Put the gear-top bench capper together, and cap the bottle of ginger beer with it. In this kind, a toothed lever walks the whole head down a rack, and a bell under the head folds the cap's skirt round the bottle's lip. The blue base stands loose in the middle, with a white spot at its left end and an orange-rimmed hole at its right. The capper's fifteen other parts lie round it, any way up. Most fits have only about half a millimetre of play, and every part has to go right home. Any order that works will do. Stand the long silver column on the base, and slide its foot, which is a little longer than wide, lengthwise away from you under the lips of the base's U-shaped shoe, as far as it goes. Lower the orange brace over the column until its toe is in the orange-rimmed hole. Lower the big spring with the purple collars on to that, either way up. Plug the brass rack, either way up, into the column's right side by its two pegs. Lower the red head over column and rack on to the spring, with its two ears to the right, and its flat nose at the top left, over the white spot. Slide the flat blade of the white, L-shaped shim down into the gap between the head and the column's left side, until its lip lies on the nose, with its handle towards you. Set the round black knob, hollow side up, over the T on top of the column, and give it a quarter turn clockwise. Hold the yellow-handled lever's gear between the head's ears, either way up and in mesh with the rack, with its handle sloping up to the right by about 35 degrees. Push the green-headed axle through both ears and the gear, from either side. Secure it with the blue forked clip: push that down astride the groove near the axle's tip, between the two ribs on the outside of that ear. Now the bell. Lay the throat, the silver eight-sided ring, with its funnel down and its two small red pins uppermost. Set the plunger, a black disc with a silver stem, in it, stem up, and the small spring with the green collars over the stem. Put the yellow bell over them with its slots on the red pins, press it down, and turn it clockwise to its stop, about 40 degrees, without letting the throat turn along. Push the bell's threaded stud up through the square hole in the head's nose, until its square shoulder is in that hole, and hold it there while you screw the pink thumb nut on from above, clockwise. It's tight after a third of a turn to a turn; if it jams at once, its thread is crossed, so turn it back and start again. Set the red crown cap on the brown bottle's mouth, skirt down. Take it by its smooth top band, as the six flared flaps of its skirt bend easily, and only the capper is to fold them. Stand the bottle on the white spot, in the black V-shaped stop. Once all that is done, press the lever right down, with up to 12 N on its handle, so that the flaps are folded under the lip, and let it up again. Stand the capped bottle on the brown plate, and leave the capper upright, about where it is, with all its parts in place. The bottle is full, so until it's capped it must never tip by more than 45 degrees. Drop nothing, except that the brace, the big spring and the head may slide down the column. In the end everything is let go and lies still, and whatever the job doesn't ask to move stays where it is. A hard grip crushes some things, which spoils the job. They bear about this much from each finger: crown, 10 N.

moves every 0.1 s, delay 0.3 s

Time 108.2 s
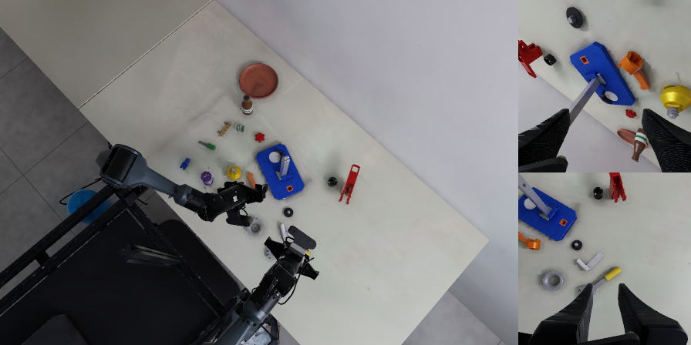C575 R529781272526588539581502442029 L497802322550574545413546521082

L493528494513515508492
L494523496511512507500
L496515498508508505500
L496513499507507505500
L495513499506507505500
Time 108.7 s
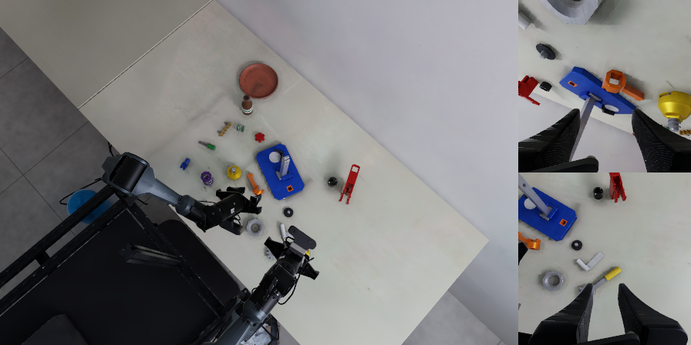C575 R529781272526588539581502442029 L495814319551571547416531545061

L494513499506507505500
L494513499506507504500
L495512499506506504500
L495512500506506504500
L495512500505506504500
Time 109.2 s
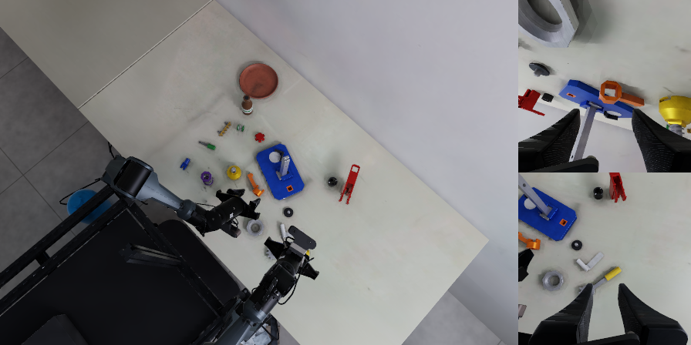C575 R529781272526588539581502442029 L494818318552570548419524553061

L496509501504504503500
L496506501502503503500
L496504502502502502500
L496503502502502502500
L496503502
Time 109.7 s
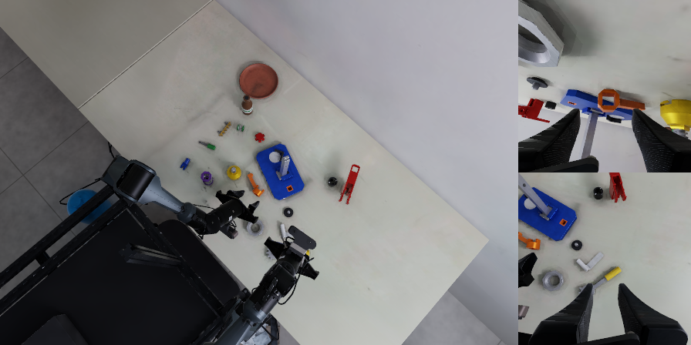C575 R529781272526588539581502442029 L493822317553569549421519559061

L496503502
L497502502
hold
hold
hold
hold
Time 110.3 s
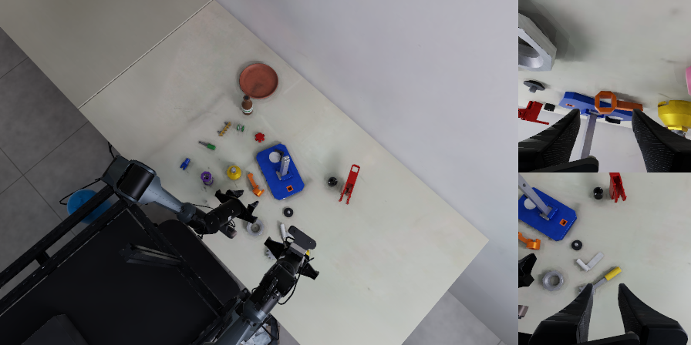C575 R529781272526588539581502442029 L493823317553569549422517560061

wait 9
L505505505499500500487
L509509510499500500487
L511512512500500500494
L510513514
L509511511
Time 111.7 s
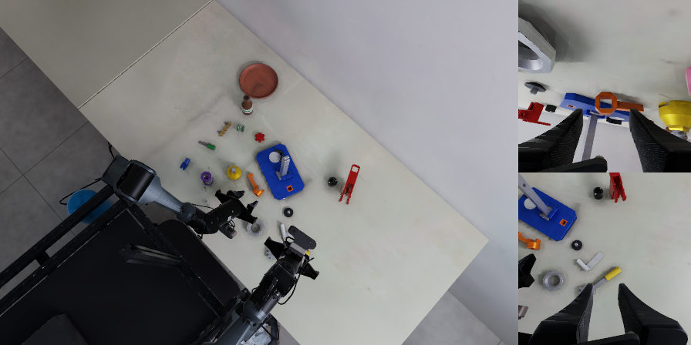C575 R529781272526588539581502442029 L493823317553569548423517561052

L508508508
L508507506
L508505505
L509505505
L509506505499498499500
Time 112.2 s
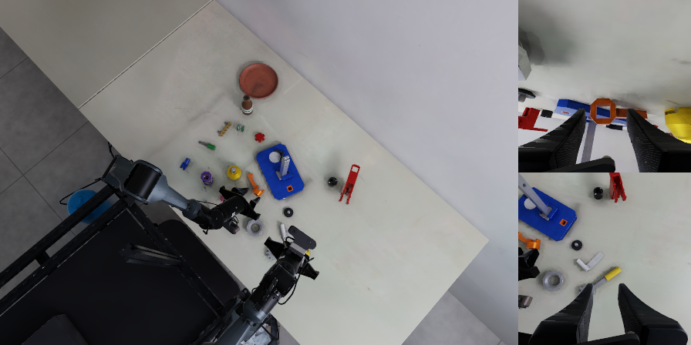C575 R529781272526588539581502442029 L495827321553570549423515562048

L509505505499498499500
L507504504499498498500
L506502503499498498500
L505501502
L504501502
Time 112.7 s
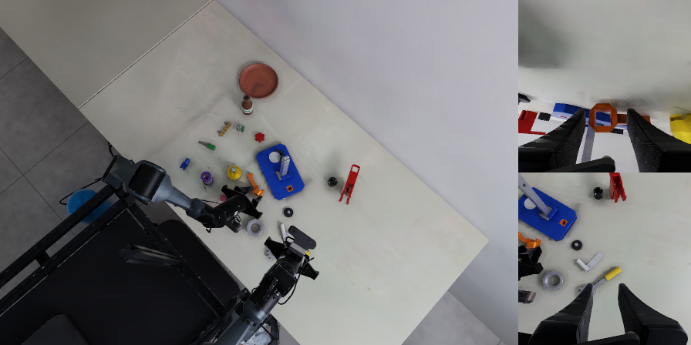C575 R529781272526588539581502442029 L497829323553570549423514562048

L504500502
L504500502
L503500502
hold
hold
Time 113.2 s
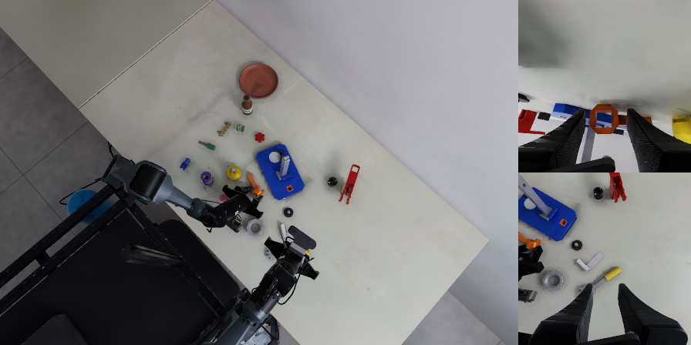C575 R529781272526588539581502442029 L498830323553569549423515562048

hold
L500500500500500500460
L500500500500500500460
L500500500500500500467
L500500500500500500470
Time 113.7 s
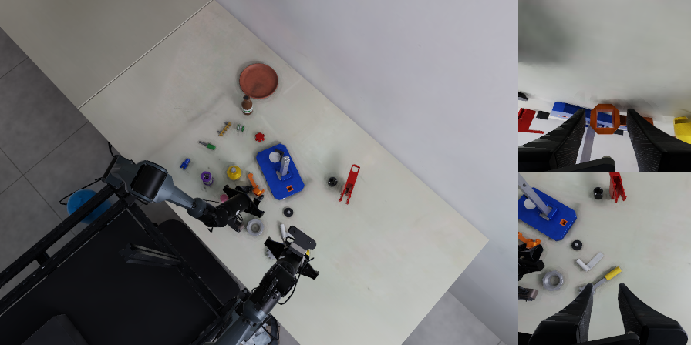C575 R529781272526588539581502442029 L498830323553569549422516561041

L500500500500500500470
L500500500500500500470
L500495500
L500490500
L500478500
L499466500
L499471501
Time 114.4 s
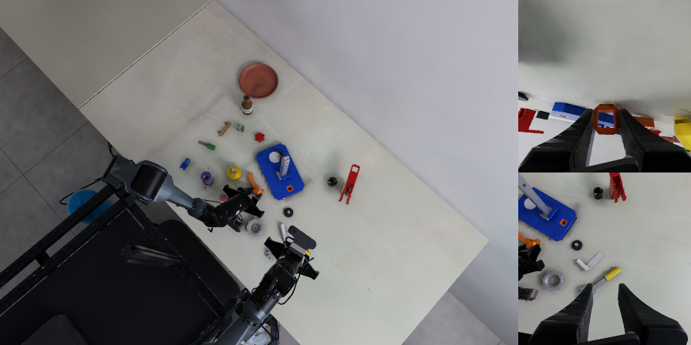C575 R529781272526588539581502442029 L498830323553569549422516561032

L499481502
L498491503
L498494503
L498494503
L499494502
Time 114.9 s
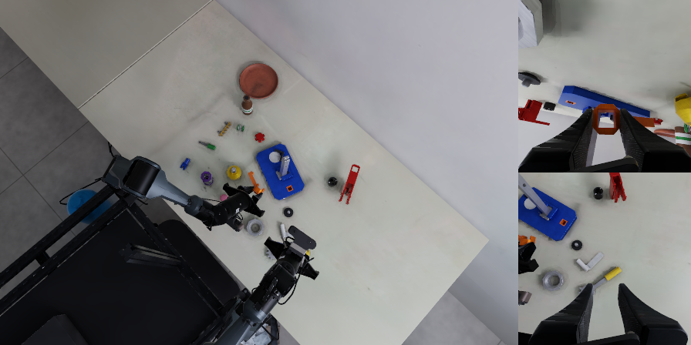C575 R529781272526588539581502442029 L499822322553570548423517562032

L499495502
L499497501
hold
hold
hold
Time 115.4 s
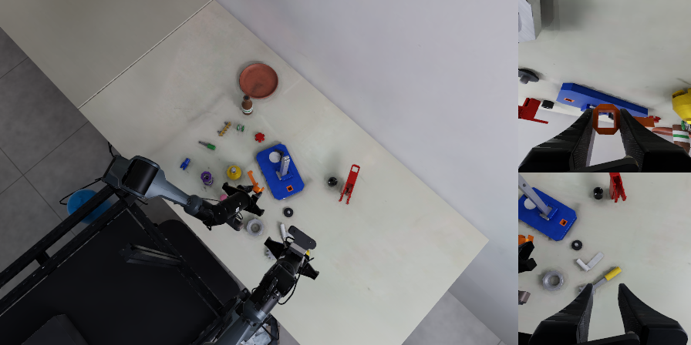C575 R529781272526588539581502442029 L498821323553569549422516561032

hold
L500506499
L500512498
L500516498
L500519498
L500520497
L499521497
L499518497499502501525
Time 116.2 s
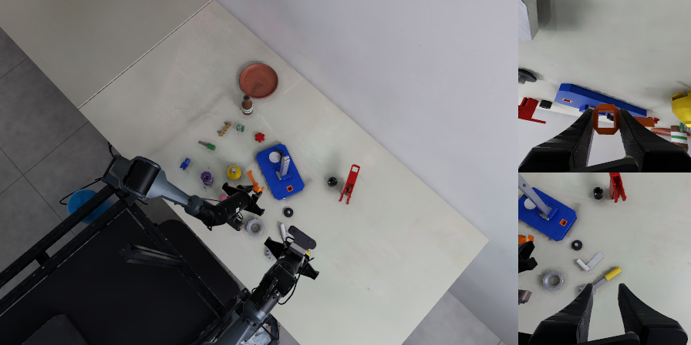C575 R529781272526588539581502442029 L499823323553569550422517560032

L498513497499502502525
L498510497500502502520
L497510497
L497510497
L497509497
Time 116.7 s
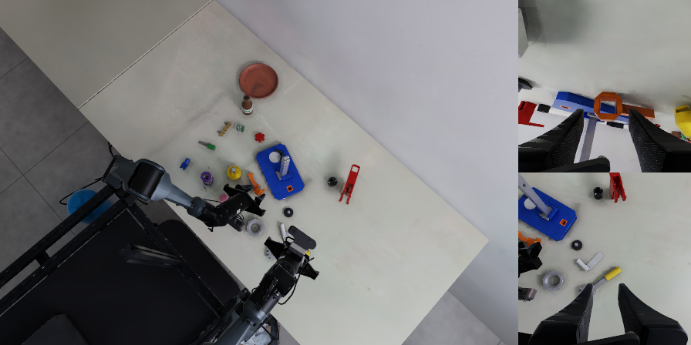C575 R529781272526588539581502442029 L499826323553569550421518559054

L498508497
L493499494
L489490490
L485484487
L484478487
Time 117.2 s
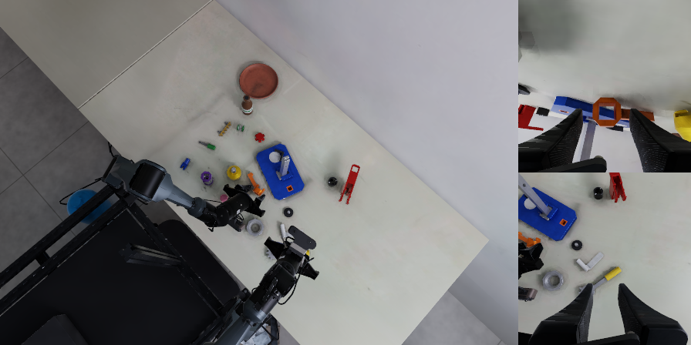C575 R529781272526588539581502442029 L499828323552569549422516560055

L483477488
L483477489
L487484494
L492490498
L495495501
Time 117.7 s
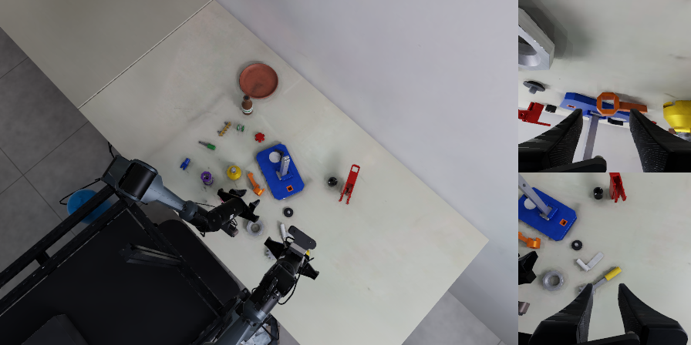C575 R529781272526588539581502442029 L494822318553570548423517561055

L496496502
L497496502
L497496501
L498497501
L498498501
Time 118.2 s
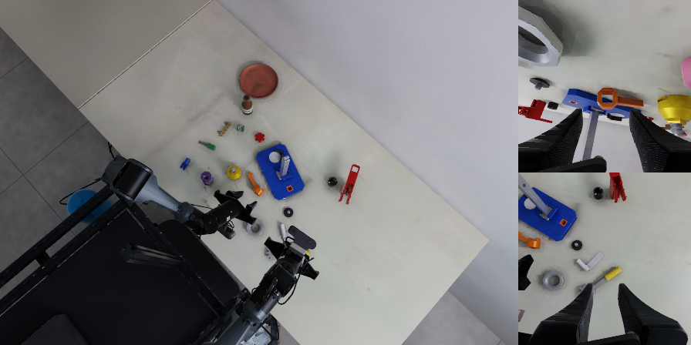C575 R529781272526588539581502442029 L492820316553570548422517561055

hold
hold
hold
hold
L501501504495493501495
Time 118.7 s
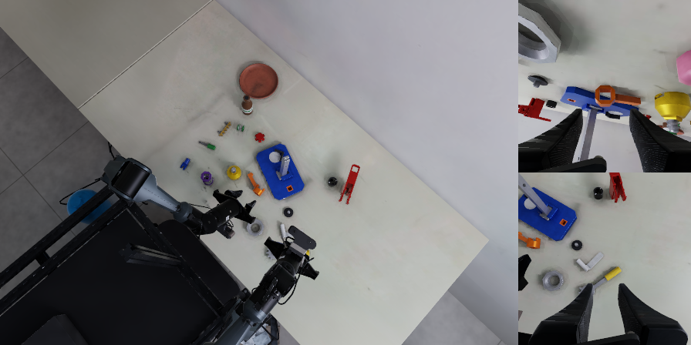C575 R529781272526588539581502442029 L491819317553569549422516560055

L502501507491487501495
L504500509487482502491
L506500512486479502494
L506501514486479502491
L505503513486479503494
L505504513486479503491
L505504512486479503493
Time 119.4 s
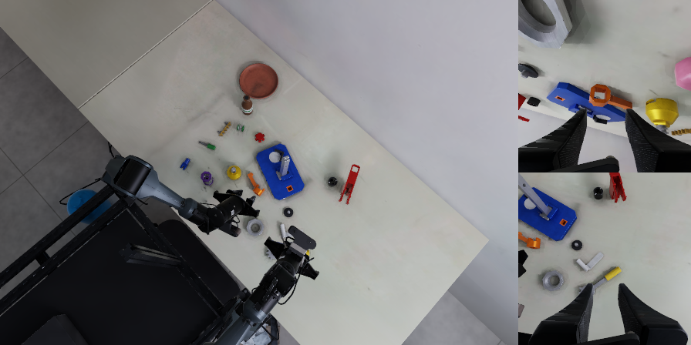C575 R529781272526588539581502442029 L491818319541577548412522541044

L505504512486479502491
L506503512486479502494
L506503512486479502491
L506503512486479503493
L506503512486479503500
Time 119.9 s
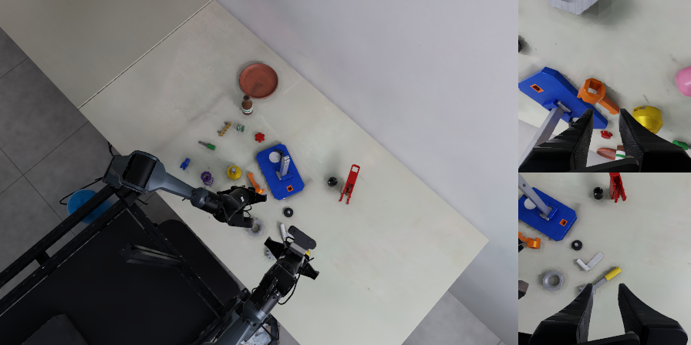C575 R529781272526588539581502442029 L492819324524587542403523509030

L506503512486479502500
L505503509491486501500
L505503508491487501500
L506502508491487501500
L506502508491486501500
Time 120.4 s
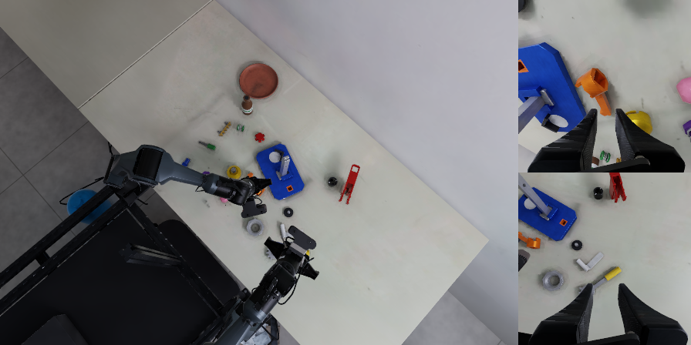C575 R529781272526588539581502442029 L494819328510595531404517477022

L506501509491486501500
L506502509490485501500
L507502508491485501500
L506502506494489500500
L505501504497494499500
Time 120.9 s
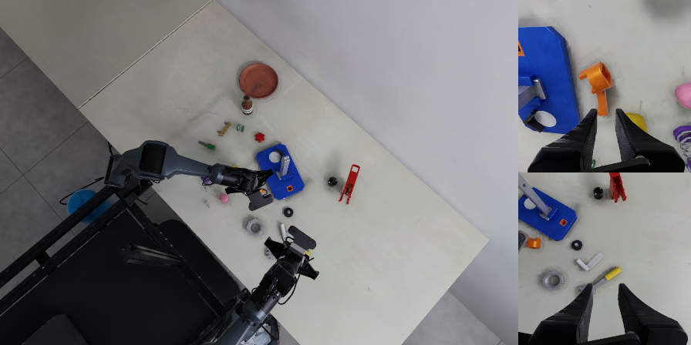C575 R529781272526588539581502442029 L494820331503598521409511460022

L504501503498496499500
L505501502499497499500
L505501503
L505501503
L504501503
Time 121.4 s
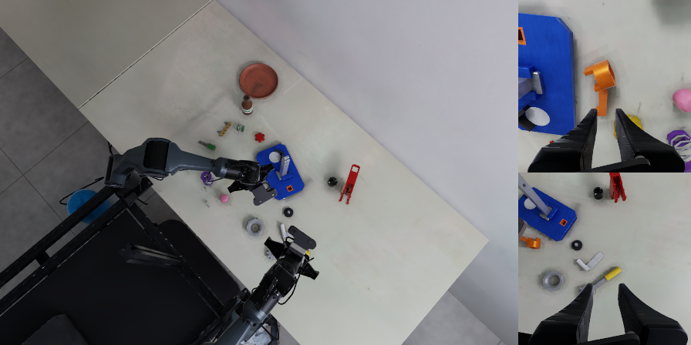C575 R529781272526588539581502442029 L495820332500599515413507451022

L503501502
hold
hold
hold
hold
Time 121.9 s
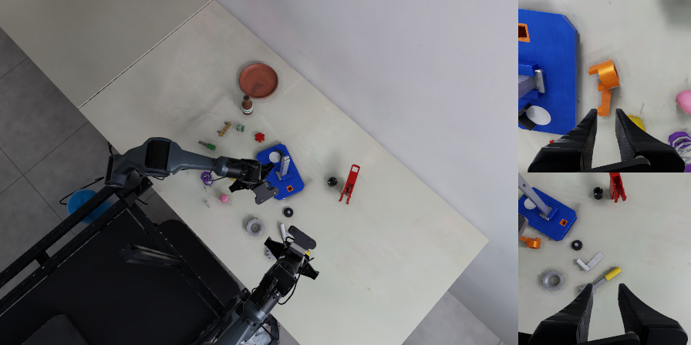C575 R529781272526588539581502442029 L496820333500599514414507449022

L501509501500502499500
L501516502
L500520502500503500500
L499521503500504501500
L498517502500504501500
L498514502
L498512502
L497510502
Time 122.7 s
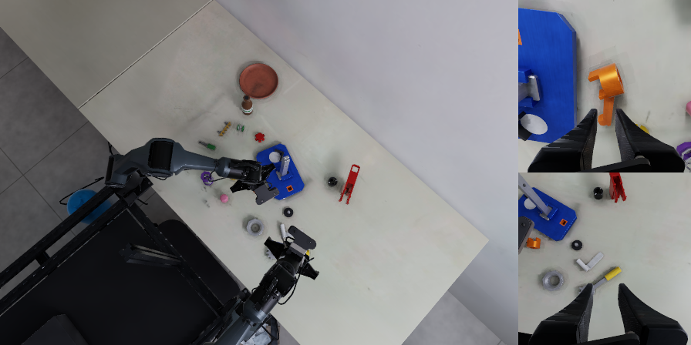C575 R529781272526588539581502442029 L497825333501599514414508450022

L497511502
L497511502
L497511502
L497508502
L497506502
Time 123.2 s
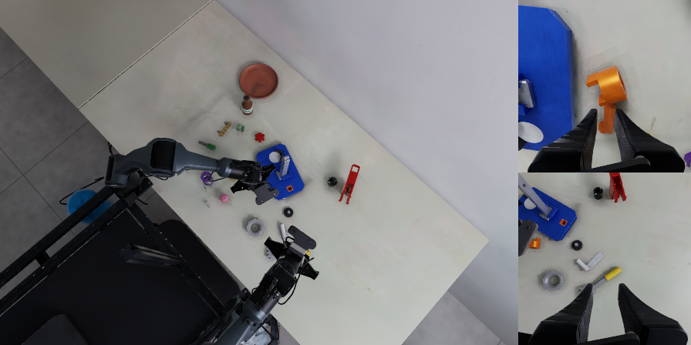C575 R529781272526588539581502442029 L497829334501599513413508451022

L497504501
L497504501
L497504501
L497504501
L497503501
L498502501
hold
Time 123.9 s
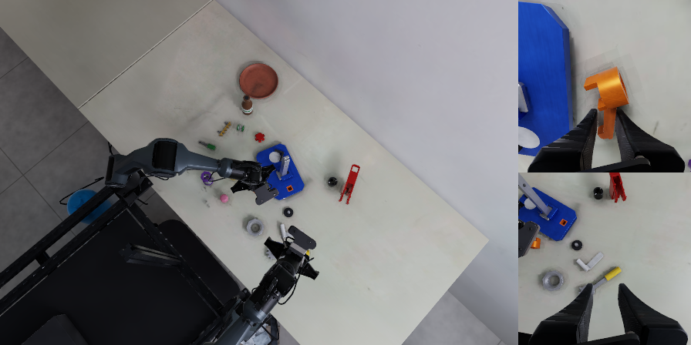C575 R529781272526588539581502442029 L497831334501599513413508451022

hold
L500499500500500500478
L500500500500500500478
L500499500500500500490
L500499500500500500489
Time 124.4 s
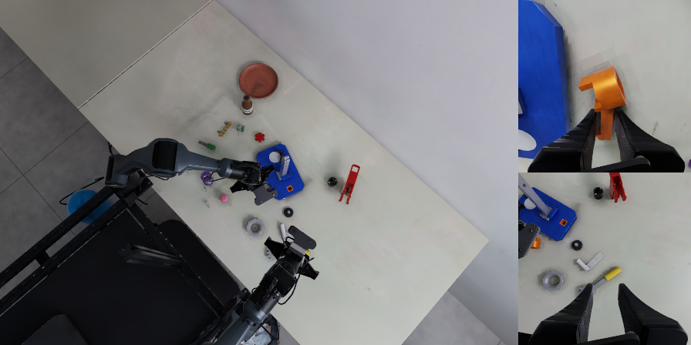C575 R529781272526588539581502442029 L496831334501599513413507452017

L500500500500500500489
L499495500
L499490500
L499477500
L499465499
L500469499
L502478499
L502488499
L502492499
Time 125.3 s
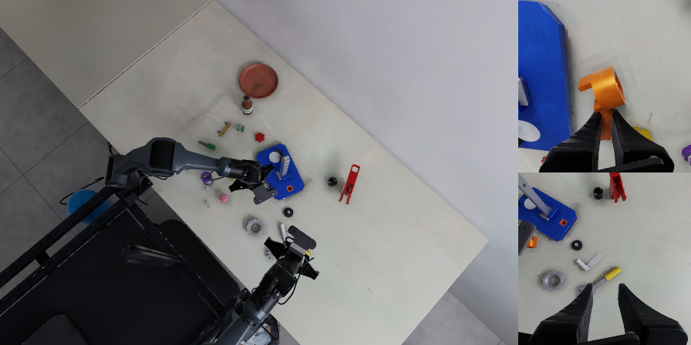C575 R529781272526588539581502442029 L495827334500599514412506453012

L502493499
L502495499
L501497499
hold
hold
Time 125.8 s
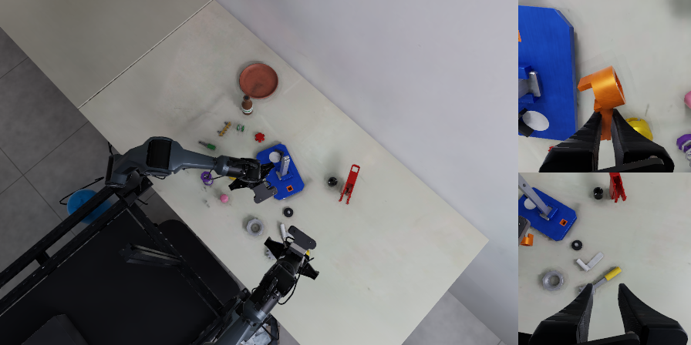C575 R529781272526588539581502442029 L496823334501599514412507452012

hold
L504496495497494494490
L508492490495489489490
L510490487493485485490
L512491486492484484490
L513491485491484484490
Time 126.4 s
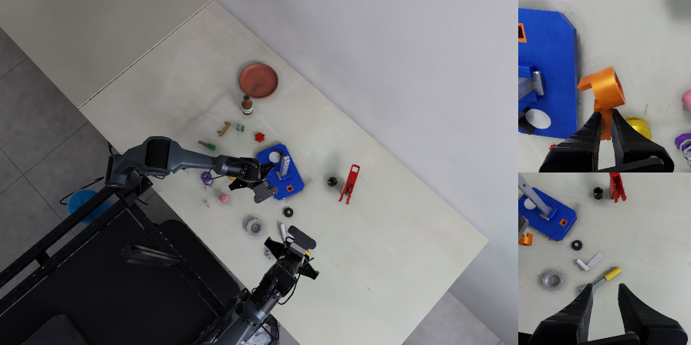C575 R529781272526588539581502442029 L496821333503599513414509450012

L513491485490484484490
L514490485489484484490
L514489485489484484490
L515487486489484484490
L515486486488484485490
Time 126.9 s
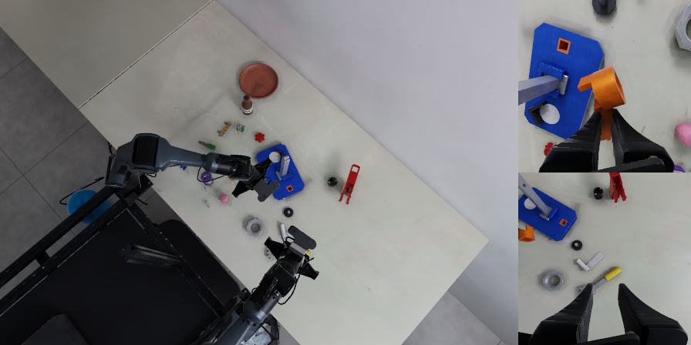C575 R529781272526588539581502442029 L501816329522597504430519431012

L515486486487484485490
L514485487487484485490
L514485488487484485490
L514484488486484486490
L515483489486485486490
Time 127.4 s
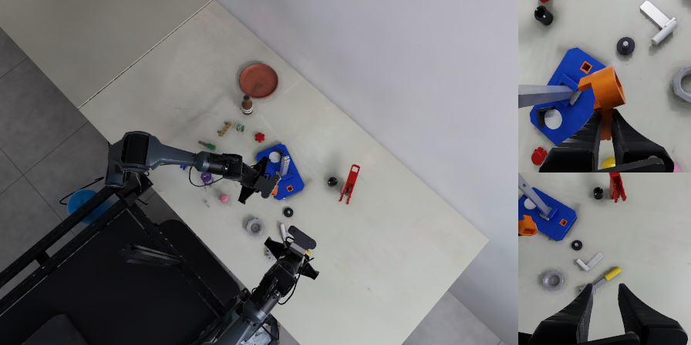C575 R529781272526588539581502442029 L506810325542591497451520415012

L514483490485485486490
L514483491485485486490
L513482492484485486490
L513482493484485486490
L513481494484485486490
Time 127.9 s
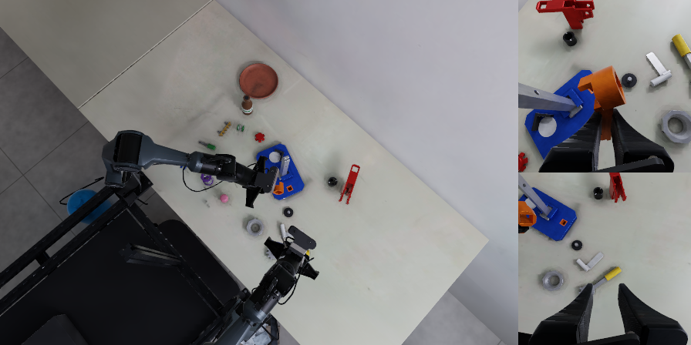C575 R529781272526588539581502442029 L512803322558581493474510404012

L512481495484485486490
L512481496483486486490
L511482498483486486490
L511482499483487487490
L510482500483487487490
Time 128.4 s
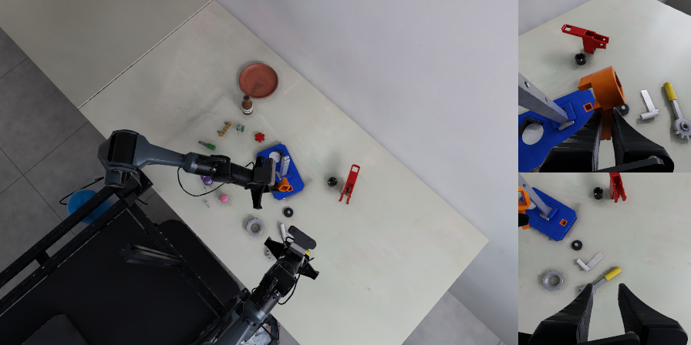C575 R529781272526588539581502442029 L516795320573568491496492400012

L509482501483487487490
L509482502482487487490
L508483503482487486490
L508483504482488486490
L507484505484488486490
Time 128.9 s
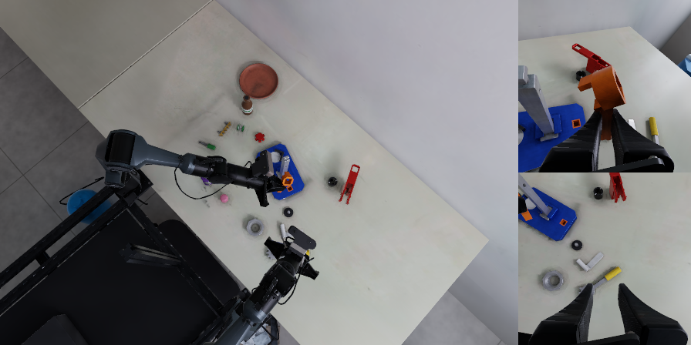C575 R529781272526588539581502442029 L520789321584553493512469406012

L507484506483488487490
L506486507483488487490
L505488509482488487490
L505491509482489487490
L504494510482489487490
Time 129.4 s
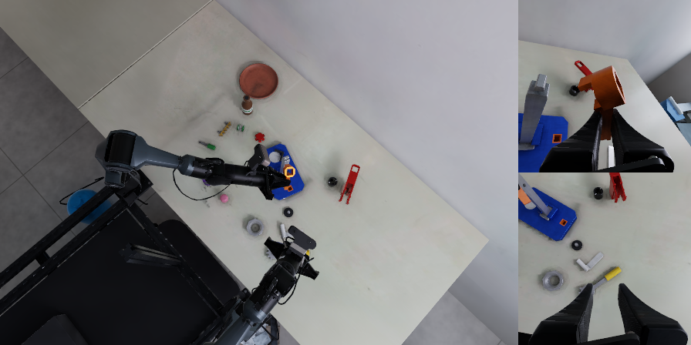C575 R529781272526588539581502442029 L523782324593537498521445419012

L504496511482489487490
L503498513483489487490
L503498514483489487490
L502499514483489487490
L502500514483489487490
